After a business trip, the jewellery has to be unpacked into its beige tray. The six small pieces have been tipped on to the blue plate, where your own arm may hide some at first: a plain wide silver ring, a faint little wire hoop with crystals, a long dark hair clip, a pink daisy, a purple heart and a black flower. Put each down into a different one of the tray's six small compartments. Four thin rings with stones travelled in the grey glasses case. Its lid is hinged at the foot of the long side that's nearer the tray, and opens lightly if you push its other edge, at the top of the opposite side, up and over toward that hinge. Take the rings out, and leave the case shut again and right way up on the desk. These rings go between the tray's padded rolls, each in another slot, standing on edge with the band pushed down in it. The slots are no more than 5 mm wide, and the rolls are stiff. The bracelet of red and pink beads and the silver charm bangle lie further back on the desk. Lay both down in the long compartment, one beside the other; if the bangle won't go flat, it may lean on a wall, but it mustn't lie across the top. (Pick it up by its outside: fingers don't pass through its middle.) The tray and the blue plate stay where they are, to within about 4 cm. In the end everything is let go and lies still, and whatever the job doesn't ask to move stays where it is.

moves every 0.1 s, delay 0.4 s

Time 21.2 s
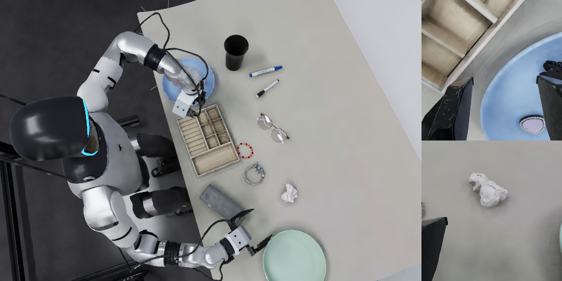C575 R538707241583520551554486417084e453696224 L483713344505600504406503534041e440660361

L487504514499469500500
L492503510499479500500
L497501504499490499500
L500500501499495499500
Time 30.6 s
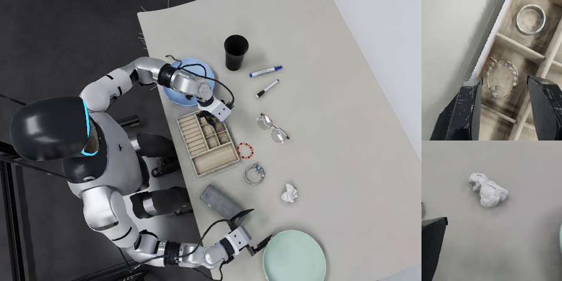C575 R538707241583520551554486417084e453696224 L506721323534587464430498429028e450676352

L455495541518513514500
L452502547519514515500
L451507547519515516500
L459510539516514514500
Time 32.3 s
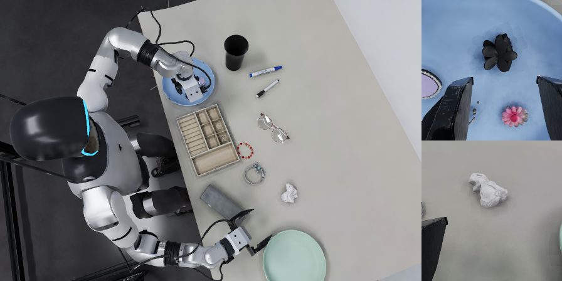C575 R538707241583520551554486417084e453696224 L478717353499600499411498454041e437660362

L502512498500495499495
L502516497500493500500
L502516496499492500500
L501515497499494500500
L500513498499497500500
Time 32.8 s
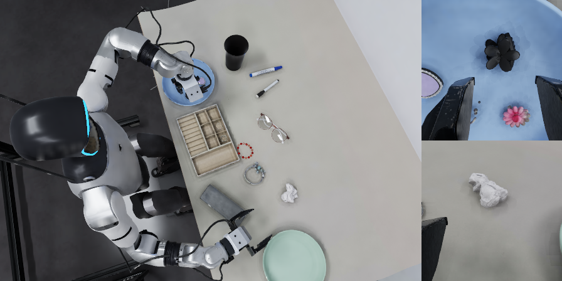C575 R538707241583520551554486417084e453696224 L478718354499600500412499453038e438660362

L501510499
L500508498
L500505498
L500503498
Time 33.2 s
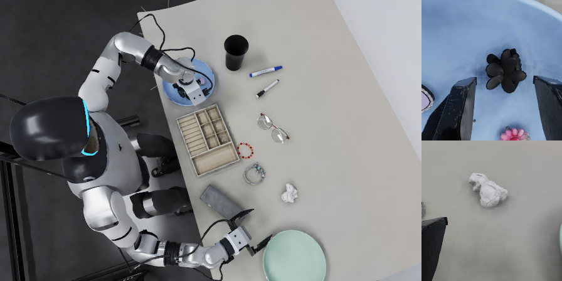C575 R538707241583520551554486417084e453696224 L478724353499600501415500447037e439664361

L500502498498500500494
L499502497498500500494
L499501497499500500487
L499500498499500500487
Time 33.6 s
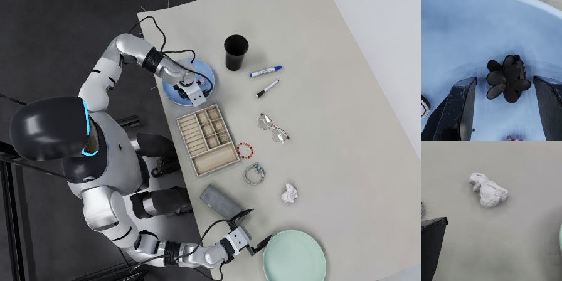C575 R538707241583520551554486417084e453696224 L479726353499600501416500446036e440665361

L499500499499500500487
L500500499499500500488
L500500499500500500494
L500500500500499500494
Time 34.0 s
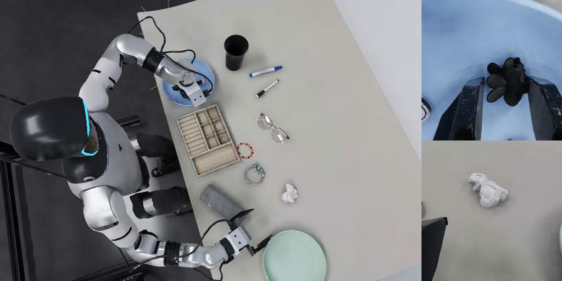C575 R538707241583520551554486417084e453696224 L479726353499600500416500446022e440665361

L500500500500500500494
L500500500500500500504
hold
hold
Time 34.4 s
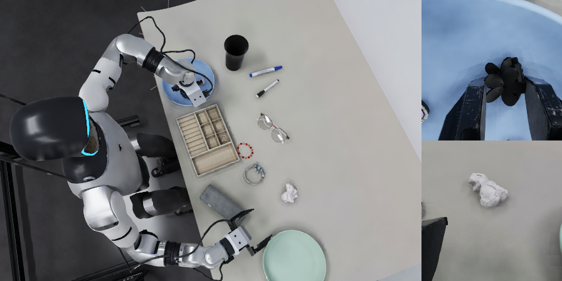C575 R538707241583520551554486417084e453696224 L479726353499600500416499446022e440665361

L500497500
L500493500
L500486500
L500482500
L505480488500503500500
L511481475500505501500
L518484459500508501500
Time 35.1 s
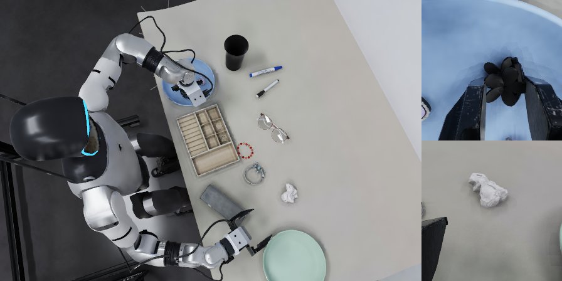C575 R538707241583520551554486417084e453696224 L479725353500600499416499446022e440664361

L522488451501509501500
L525492448501509501500
L526495450502508500500
L527499452502508500500
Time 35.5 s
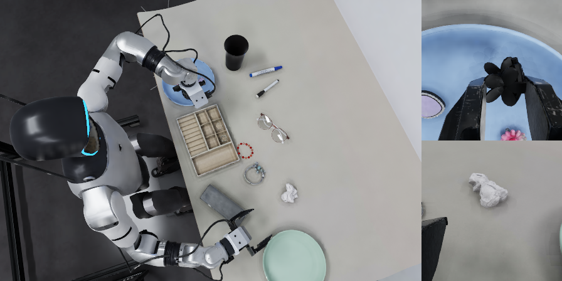C575 R538707241583520551554486417084e453696224 L483717344500600498412499452022e445662358

L529501452502508499500
L526504461502506499500
L523505469502505499500
L517505484502502498500
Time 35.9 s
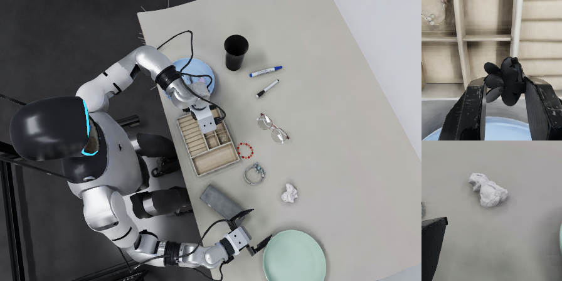C575 R538707241583520551554486417084e453696224 L491715325499600498407498464022e457662347

L512503492502502498500
L507501500
L504500501
L503499502
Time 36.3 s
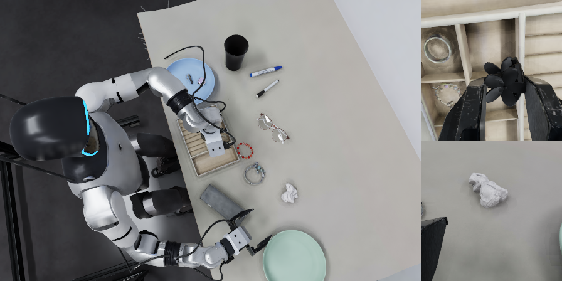C575 R538707241583520551554486417084e453696224 L498718309497600498404497473022e465663333

L503499502
L502499502
L502499502
L502499501
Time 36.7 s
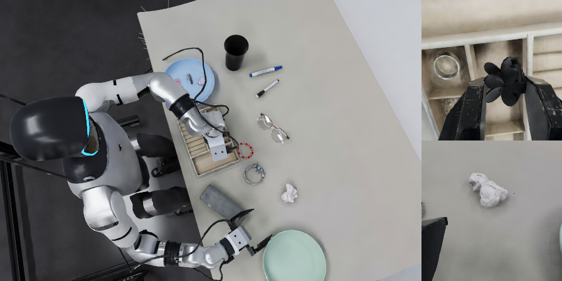C575 R538707241583520551554486417084e453696224 L500718308498600498404498473022e466664330

hold
hold
hold
hold
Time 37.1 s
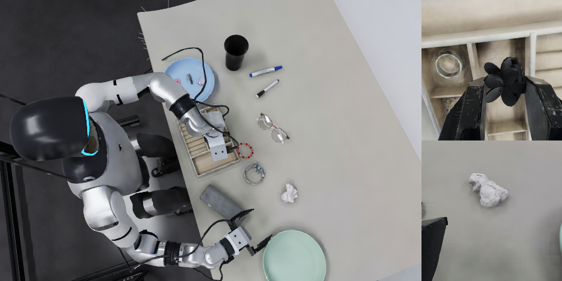C575 R538707241583520551554486417084e453696224 L500718308499600499404499473022e466664330

hold
L500507500500499500500
L500513500
L500514500
L501511500
L500507500
L500505501
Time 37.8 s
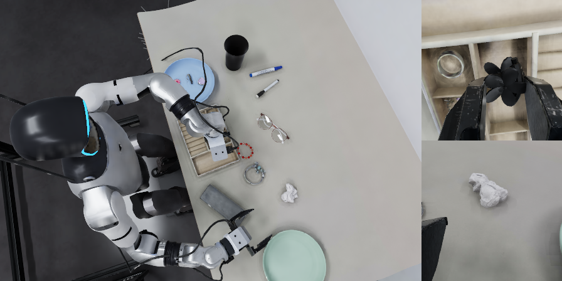C575 R538707241583520551554486417084e453696224 L500720308499600500404499473022e466665330

L500503500499499500514
L499503500499499500505
L499502500
L499502500
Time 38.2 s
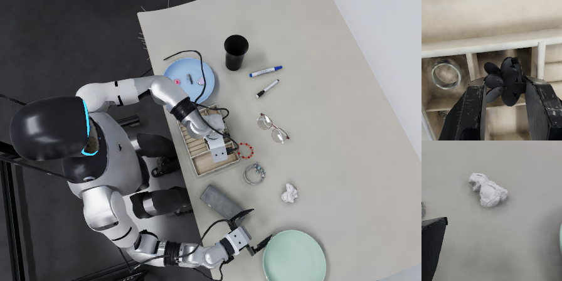C575 R538707241583520551554486417084e453696224 L500722308499600500404499473022e466667329

hold
hold
hold
hold
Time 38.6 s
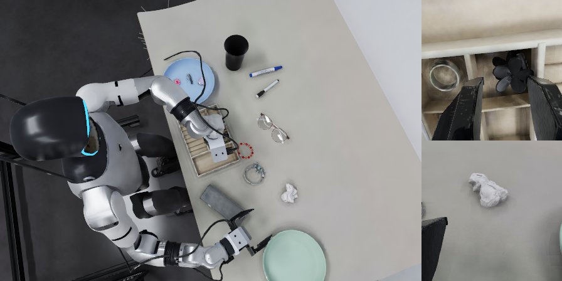C575 R538707241583520551554486417084e453696224 L500723308499600499404499473027e466667329

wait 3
L500489500
L500478500
L491476514500499500516
L482482528500497501516
L478489532500497501508
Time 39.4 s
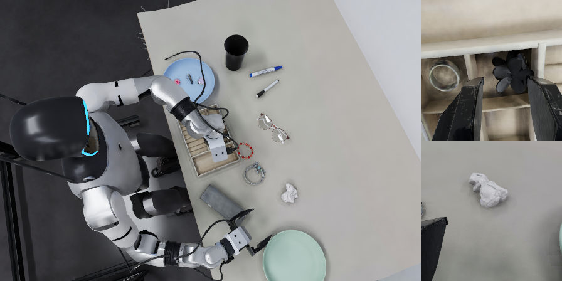C575 R538707241583520551554486417084e453696224 L501722308500600499404499472027e465666331

L478493525
L480495523499500501500
L481496524499499500500
L475497535499497500500
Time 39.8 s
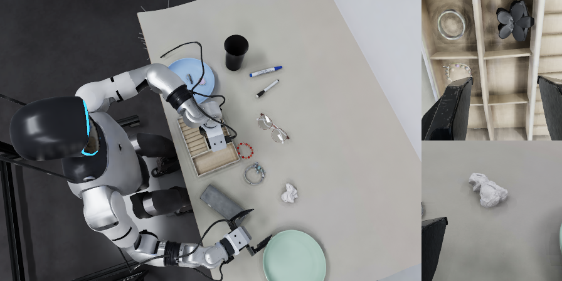C575 R538707241583520551554486417084e453696224 L497715318500600501405500467042e462662339

L469497547499497500500
L466497553499497500500
L466499551499498500500
L467502550499498500500
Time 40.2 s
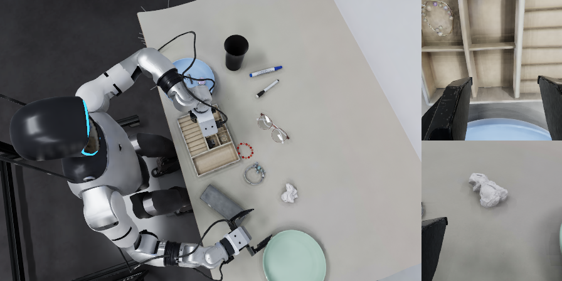C575 R538707241583520551554486417084e453696224 L489714330499600500407499464042e454660350

L467505552499498500500
L474507545
L479508539500500499500
L488507525
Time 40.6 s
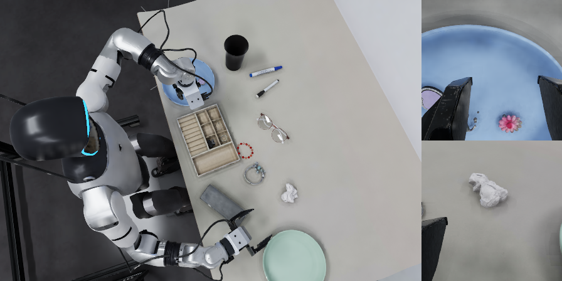C575 R538707241583520551554486417084e453696224 L476713351499600500410499456042e437658362

L492506517500499500500
L497504508
L498502505
L498501502
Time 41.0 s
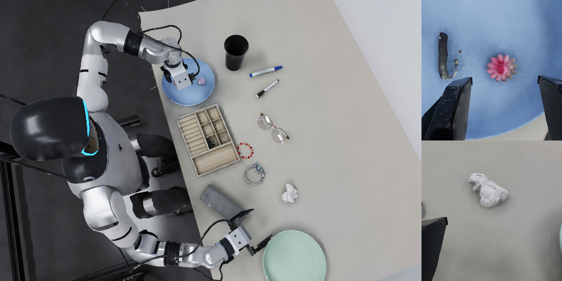C575 R538707241583520551554486417084e453696224 L468715365499600499411499454042e426656365

L498501502
L498501502
L499502502
L499501502
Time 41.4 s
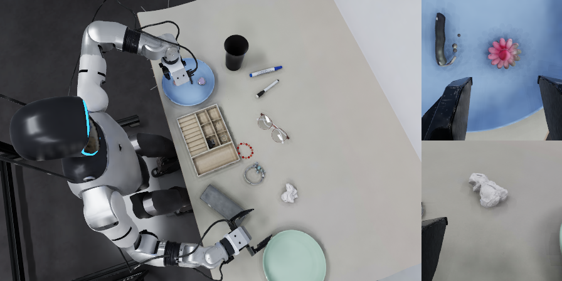C575 R538707241583520551554486417084e453696224 L467716367499600499411499454042e424656365

hold
hold
hold
L500507499500498500495
L501513497500495500495
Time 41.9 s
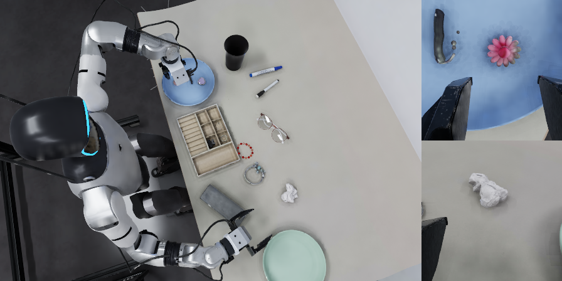C575 R538707241583520551554486417084e453696224 L467717368499600499412499453042e424656365

L502517495500493500500
L502517493499493500500
L501516494499495500500
L500514496
L500510498
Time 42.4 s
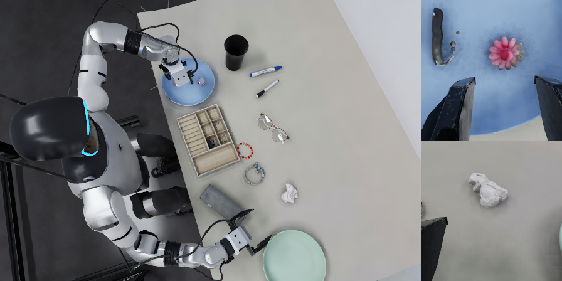C575 R538707241583520551554486417084e453696224 L467719368499600501413500451038e425657365

L500507498
L501505498
L501504497
L500502497498500500494
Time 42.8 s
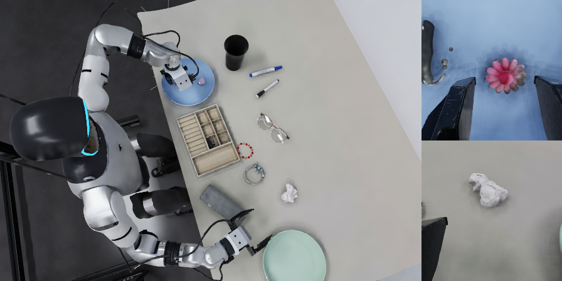C575 R538707241583520551554486417084e453696224 L467725367499600501415500447038e427660365

L500501497498500500494
L500500497499500500487
L500500498499500500487
L500500498499500500487
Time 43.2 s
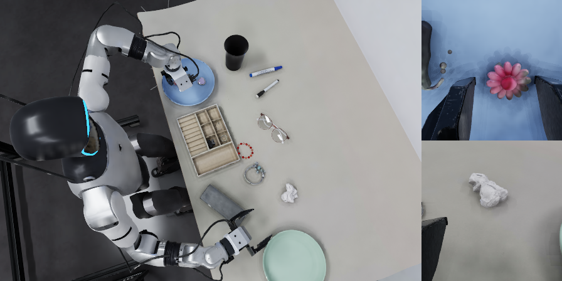C575 R538707241583520551554486417084e453696224 L467727367499600501416500446035e427661365

L500500499499500500488
L500500498499500500488
L500500499500500500494
L500500499500500500494
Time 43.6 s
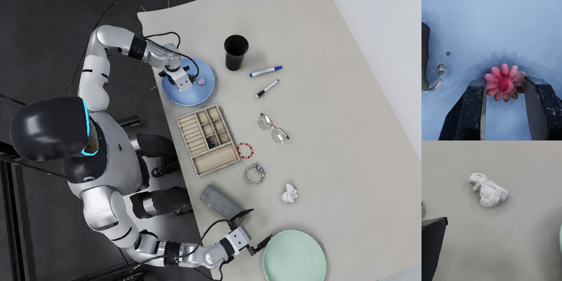C575 R538707241583520551554486417084e453696224 L467727367499600500416500446022e427661365

L500500500500500500494
L500500500500500500504
hold
hold
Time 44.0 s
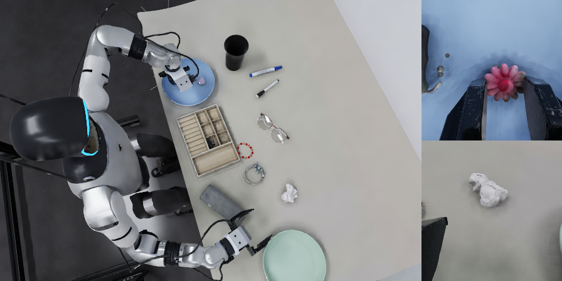C575 R538707241583520551554486417084e453696224 L467727366499600500416499446021e427660365

L500496500
L500492500
L500486500
L500482501
L508481490501514500500
L515481479501527499500
L524485467501543499500
L526489459501551500500
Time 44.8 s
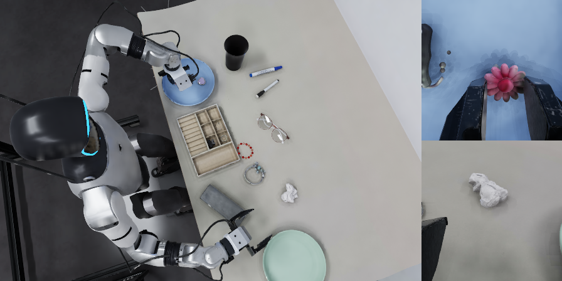C575 R538707241583520551554486417084e453696224 L467723366499600499416498446021e427659365

L529492455501555500500
L529494457502555499500
L530496457502554499500
L530498457502554499500
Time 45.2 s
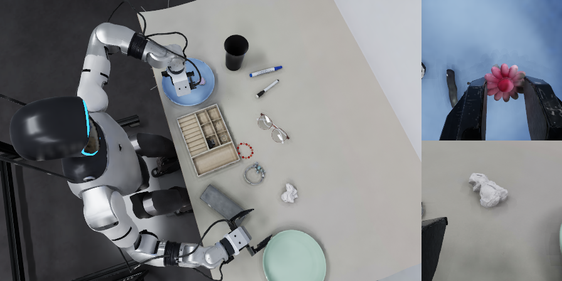C575 R538707241583520551554486417084e453696224 L473718357499600498402499479021e430658364

L530500458502554499500
L531502459502553499500
L527504467502546499500
L523505474501538499500
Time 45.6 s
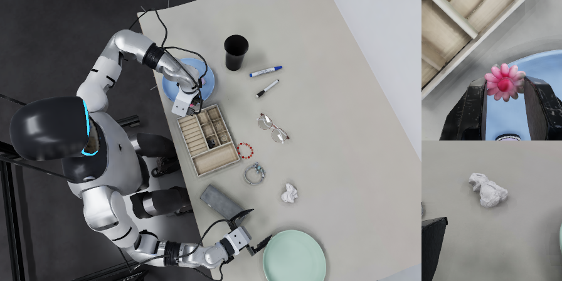C575 R538707241583520551554486417084e453696224 L483716338498600498411499546021e443660359

L515504487501524498500
L510503493501515498500e511496484
L506500500501507499500e505494492
L503499500501504500500
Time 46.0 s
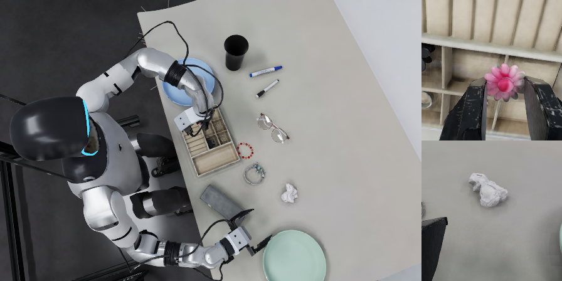C575 R538707241583520551554486417084e453696224 L494718321498600500459500591021e458663347

hold
L501498498
L502498498
L502498498
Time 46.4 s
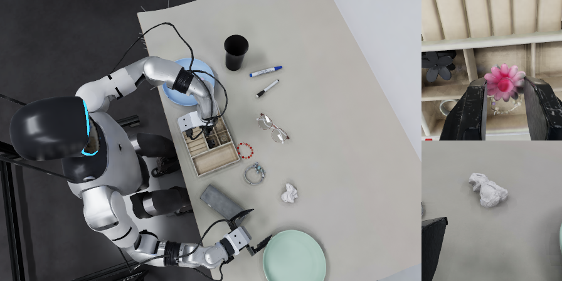C575 R538707241583520551554486417084e453696224 L496719320499600501472499596021e461663342

L501498498
L501498499
hold
hold
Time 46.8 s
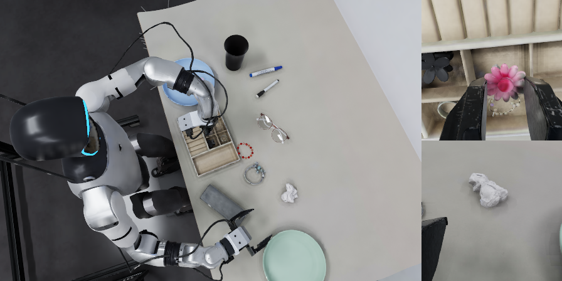C575 R538707241583520551554486417084e453696224 L496719320498600501473499596021e461663341

hold
hold
L499504500
L499508500
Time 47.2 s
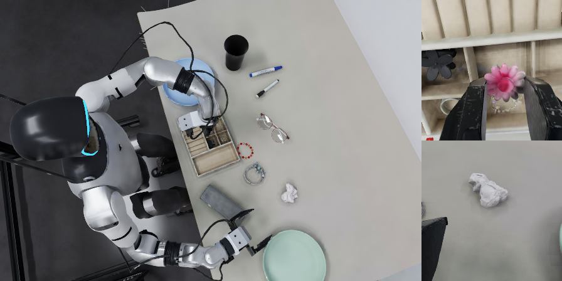C575 R538707241583520551554486417084e453696224 L496719319499600501473499596021e462663341

L498512500
L498513501
L499512502
L499511502
L500511502
L500510502
L500509502
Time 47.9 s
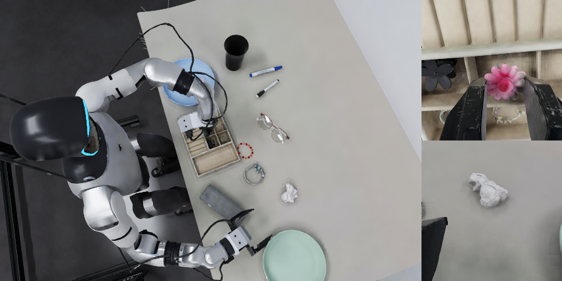C575 R538707241583520551554486417084e453696224 L496722319499600500473500596021e462664341

L500507503
L499505502501499500514
L499503502501499500505
L499503502
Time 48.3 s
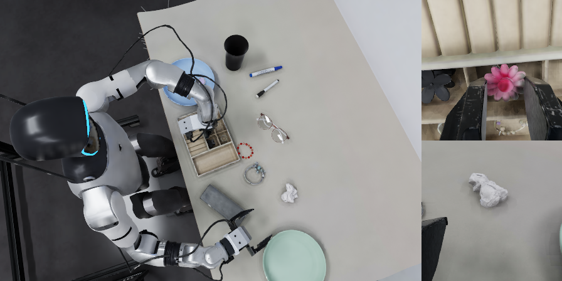C575 R538707241583520551554486417084e453696224 L496725319499600499473500596021e462666341

L499503503
L499503503
L500501502
hold
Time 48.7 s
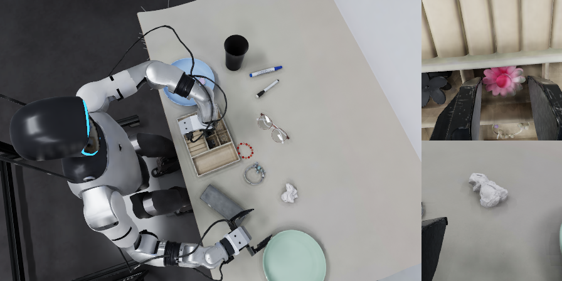C575 R538707241583520551554486417084e453696224 L496726319499600500472500596026e462666341

hold
hold
hold
hold
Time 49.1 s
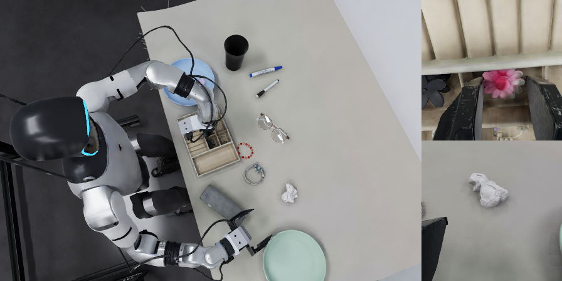C575 R538707241583520551554486417084e453696224 L496726319499600500472500596026e461666341

L500490500
L499479500
L498473512499491500519
L497473522498481499519
L496478538498471499510
L495482545497466499500
L495487551497464499500
L494491553497463500500
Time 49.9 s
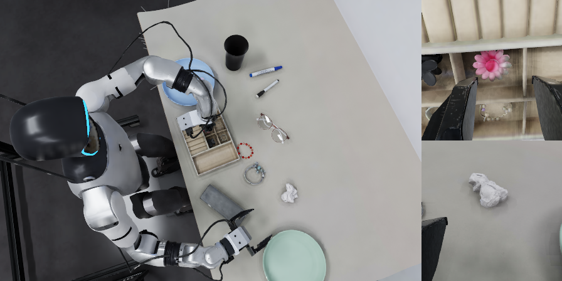C575 R538707241583520551554486417084e453696224 L495719326499600503462497592044e459663345

L495496555498463500500
L496499557498462499500
L497502550498467499500
L498504542498472498500
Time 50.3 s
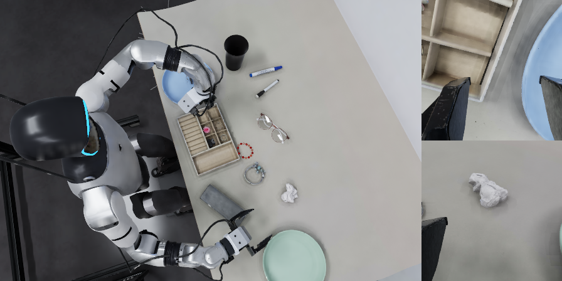C575 R538707241583520551554486417084e453696224 L493715346499600502426497568045e451660354

L500504526499481498500
L501504515499488499500
L502502505498495499500
L502500501498498499500
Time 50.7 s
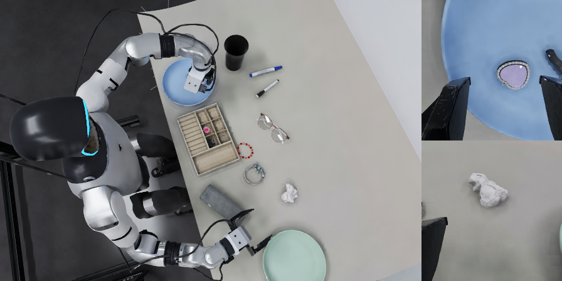C575 R538707241583520551554486417084e453696224 L491716363498600502407497535045e448661356

L502499499
L502500497
L502499497
L501499497
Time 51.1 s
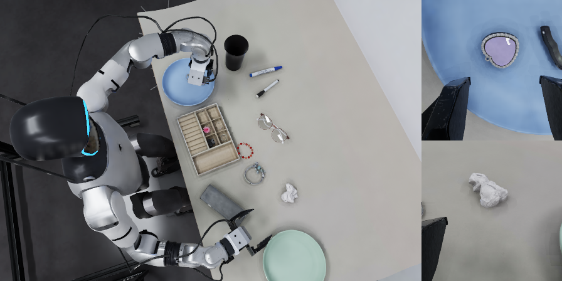C575 R538707241583520551554486417084e453696224 L490717369498600501402498522045e450663355

L501500498
hold
hold
hold
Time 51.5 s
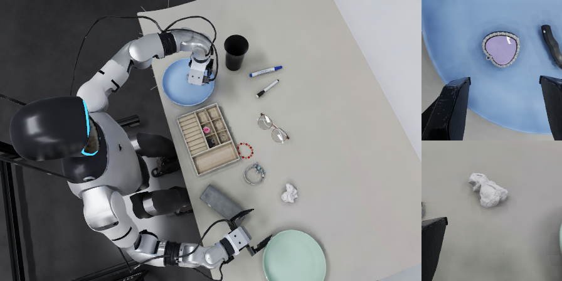C575 R538707241583520551554486417084e453696224 L491717369498600501403498522045e450663355

hold
L500506497500500500495
L500512495500500500495
L499517494
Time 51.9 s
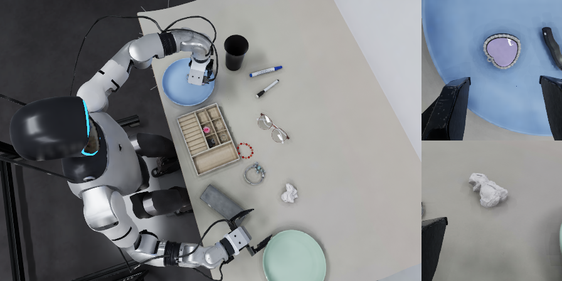C575 R538707241583520551554486417084e453696224 L491717369498600500403499522045e450663355

L497518497
L498516499
L498514501
L499510503
L498508503
